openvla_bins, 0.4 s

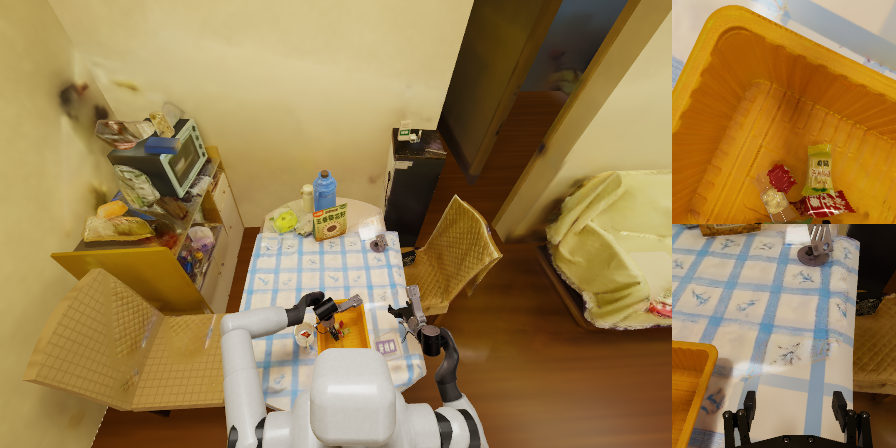R 262 339 1169, -19 -18 97, 98 -13 17, 71. L -17 471 1238, 10 62 78, 54 62 -56, 57. Camera 1254, 1 -68 -74

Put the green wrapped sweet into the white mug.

128 128 128 128 128 128 255 128 129 130 129 128 127 53
